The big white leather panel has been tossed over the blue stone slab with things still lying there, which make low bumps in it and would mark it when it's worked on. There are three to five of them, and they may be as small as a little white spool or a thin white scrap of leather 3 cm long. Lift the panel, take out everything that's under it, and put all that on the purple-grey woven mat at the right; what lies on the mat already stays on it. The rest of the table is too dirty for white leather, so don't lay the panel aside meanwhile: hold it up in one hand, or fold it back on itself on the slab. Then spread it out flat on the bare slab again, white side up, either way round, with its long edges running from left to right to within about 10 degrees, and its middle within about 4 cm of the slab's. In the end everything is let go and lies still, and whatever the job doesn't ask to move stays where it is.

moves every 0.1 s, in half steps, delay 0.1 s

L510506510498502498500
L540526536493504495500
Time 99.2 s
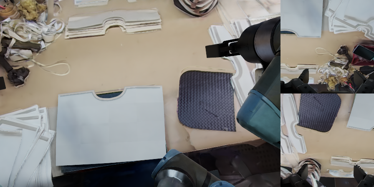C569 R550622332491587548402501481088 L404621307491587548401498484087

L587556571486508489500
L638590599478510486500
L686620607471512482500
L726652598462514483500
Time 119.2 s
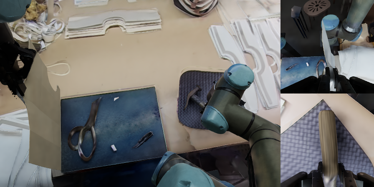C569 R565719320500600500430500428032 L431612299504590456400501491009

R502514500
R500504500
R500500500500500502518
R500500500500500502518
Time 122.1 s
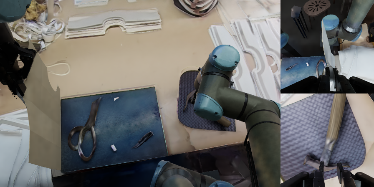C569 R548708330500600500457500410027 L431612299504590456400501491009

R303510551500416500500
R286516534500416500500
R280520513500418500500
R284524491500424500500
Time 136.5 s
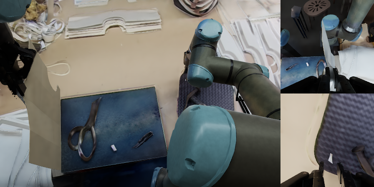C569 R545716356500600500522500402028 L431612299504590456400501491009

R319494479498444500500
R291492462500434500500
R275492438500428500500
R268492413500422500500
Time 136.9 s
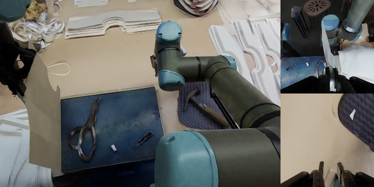C569 R512715352500600500555500417028 L431612299504590456400501491009

R270492389498422500500
R284492371498424500500
R308492361498428500500
R337494360500434500500
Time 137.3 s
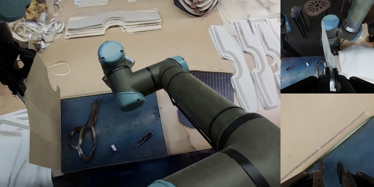C569 R471713332500600500588500452028 L431612299504590456400501491009

R371494371500444500500
R405496395500458500500
R443498433500474500500
R475500469500490500500
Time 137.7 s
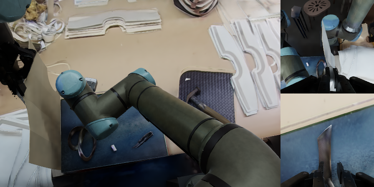C569 R450712312500600500598500481028 L431612299504590456400501491009

R495500493
R500502500
hold
hold
R496512499498502500522
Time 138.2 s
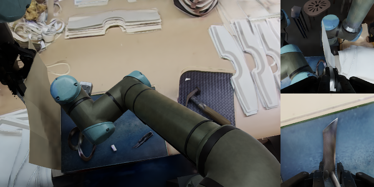C569 R447712308500600500599500486028 L431612299504590456400501491009

R494522501500502500522
R493522503500504500521
R496520501500502500506
R500520500
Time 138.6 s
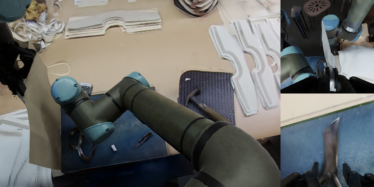C569 R446715309500600500599500484050 L431612299504590456400501491009

R500522500
R500520498
R500518498
R500512498
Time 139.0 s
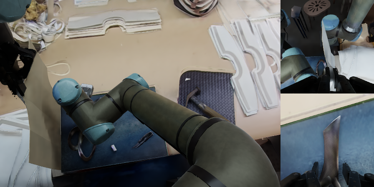C569 R446718309500600500599500484050 L431612299504590456400501491009

R500508498
hold
R500502500500500500460
R500502498500500500460
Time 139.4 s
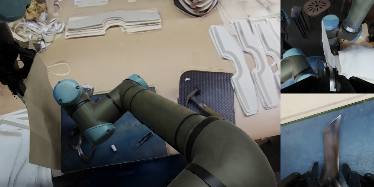C569 R446719309500600500599500484049 L431612299504590456400501491009

R500502498500500500460
R500502498500500500469
R503496496500500500469
R500498498500500500470
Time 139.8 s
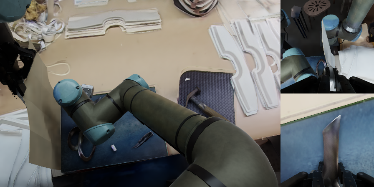C569 R446719308500600500599500484031 L431612299504590456400501491009

R502496498
hold
hold
hold
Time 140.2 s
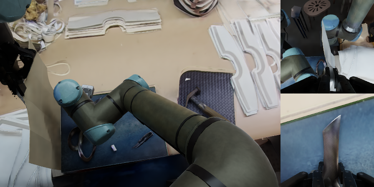C569 R447719308500600500599500484031 L431612299504590456400501491009

R500472500
R500448500
R498454502
R498480502
hold
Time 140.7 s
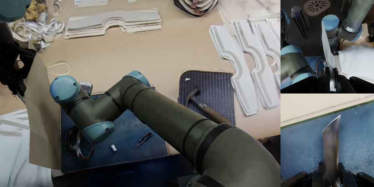C569 R447713308500600500599500484031 L431612299504590456400501491009

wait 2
R507500505500504500490
R524498523500514500490
R554498551500530500490
R586496577500548500490
R615496592500564500490
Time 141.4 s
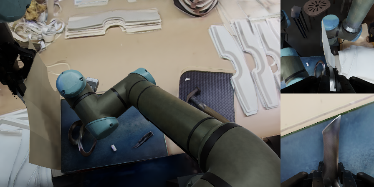C569 R452712314500600500596500472031 L431612299504590456400501491009

R642494601500576500490
R668494604500586500490
R691494600500596500490
R708494585500602500490
